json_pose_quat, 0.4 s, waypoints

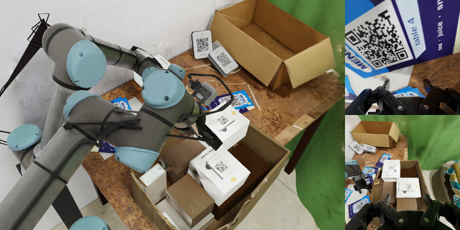R 379 -269 431, 47 2 -88, 2 -100 -1, 88. L 437 110 5, -59 -5 -81, 9 -100 0, 88. Camera -18 -615 1126, 41 50 -76, 77 -63 0
{"right": {"position": [0.379, -0.269, 0.431], "rotation": [0.009, -0.971, -0.010, -0.240], "gripper": 0.088}, "left": {"position": [0.437, 0.110, 0.005], "rotation": [0.013, 0.950, 0.042, -0.310], "gripper": 0.088}}

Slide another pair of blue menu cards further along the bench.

{"left": {"position": [0.468, 0.113, 0.006], "rotation": [0.013, 0.949, 0.042, -0.311]}}
